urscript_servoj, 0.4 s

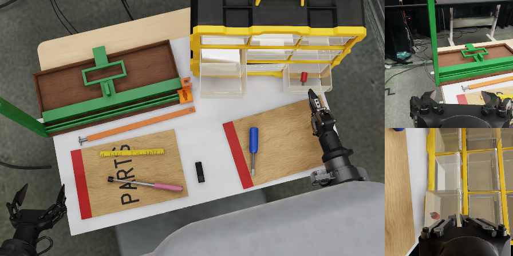R joints 84 -70 -143 75 -71 10 38, 362 -392 98, 99 0 -14, 14 0 99, 11. L joints 115 -64 -51 -115 -21 11 20, 286 322 169, 78 -24 -58, -27 -96 3, 89. Camera 120 1 1197, 20 -5 -98, -25 -97 0
servoj([1.4673, -1.2191, -2.5013, 1.3055, -1.2447, 0.1727, 0.6653]) # right
rq_move(224) # right
servoj([1.9992, -1.1119, -0.8821, -2.0092, -0.3595, 0.1986, 0.3534]) # left
rq_move(0) # left

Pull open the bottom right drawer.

servoj([1.4185, -1.2304, -2.5030, 1.3242, -1.2525, 0.1654, 0.6953]) # right
rq_move(255) # right
